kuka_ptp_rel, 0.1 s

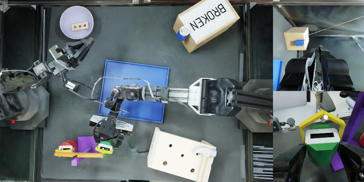R joints -5 52 -26 78 73 -114, -157 125 85, -92 24 -30, 25 97 2, 50. L joints 31 -17 70 -2 -54 91, 196 157 220, 52 -85 0, 1 0 100, 0. Camera 0 -8 853, 7 3 -100, 1 -100 -3

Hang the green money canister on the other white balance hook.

R: GRIP(39.2)
